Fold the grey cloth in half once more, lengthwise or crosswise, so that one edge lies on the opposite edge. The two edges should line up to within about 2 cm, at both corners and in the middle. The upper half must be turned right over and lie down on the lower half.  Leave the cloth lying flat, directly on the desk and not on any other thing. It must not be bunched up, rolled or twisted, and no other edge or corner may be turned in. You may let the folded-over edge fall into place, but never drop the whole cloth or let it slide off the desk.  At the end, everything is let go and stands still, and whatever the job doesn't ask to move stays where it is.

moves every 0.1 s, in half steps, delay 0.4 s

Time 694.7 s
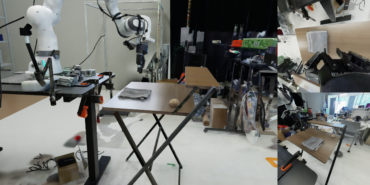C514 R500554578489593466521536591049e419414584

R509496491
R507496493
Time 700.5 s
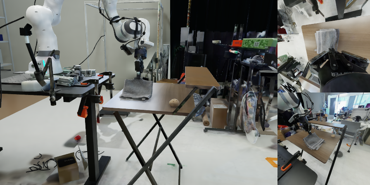C514 R495556551492594468523533591009e416413576

R470498436537498491492
R477500451531498491492
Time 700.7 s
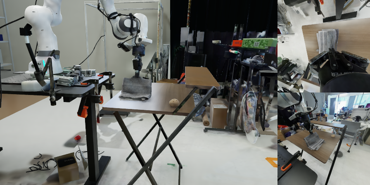C514 R493554547494597476523524594009e413410571

R478512443533498489492
R480526444539498488492
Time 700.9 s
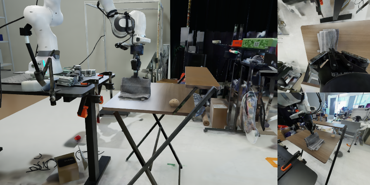C514 R491554542495599485524516596009e410409566

R488528461531498491492
R491542455535498491492
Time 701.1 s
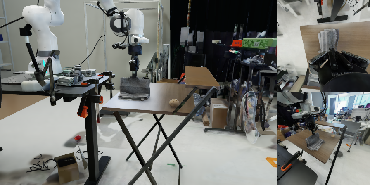C514 R489553537498600495524506597009e407409561

R500548460537500491492
R504544471533500491492
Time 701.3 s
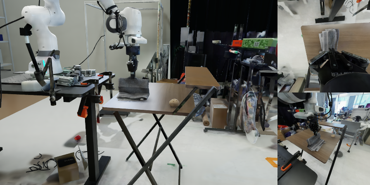C514 R487554533500600503524497597009e405410556

R506546475533500493492
R508546483533498493492
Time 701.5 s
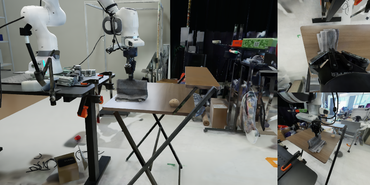C514 R486555529502600510524490597009e403411551

R509542491532498495492
R509538493528498496492
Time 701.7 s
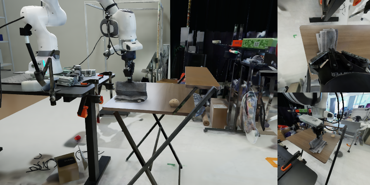C514 R484559525505598520523479595009e401414544

R510534497526500496492
R508536503524500497492
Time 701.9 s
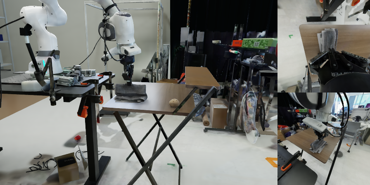C514 R484561524507597525523474594009e400417540

R507536507524498497492
R507536507524498497492
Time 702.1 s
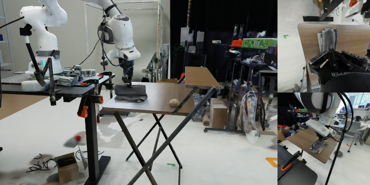C514 R484563522509594533522466591009e399421535

R507532505524498497492
R505528503520500499492
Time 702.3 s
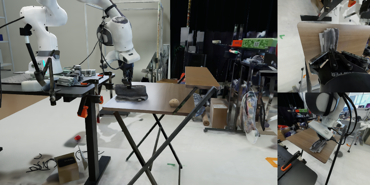C514 R484564521510593537522462590009e398423532

R505520503514500500492
R505514505510500501492
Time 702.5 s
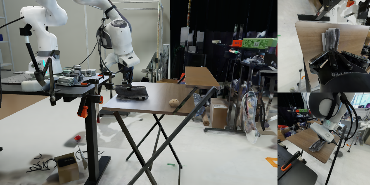C514 R484567521511590542521456587009e398427529

R505510507506498501492
R503506510
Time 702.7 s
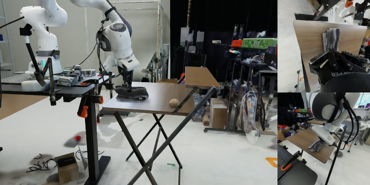C514 R484568521512588546520452585009e397429527

R501506508
R499506506
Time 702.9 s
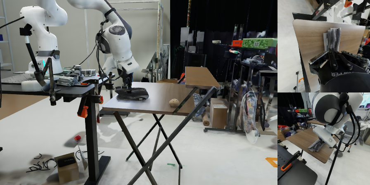C514 R484569521513587548520450584009e397431526

R498506502
R498506502
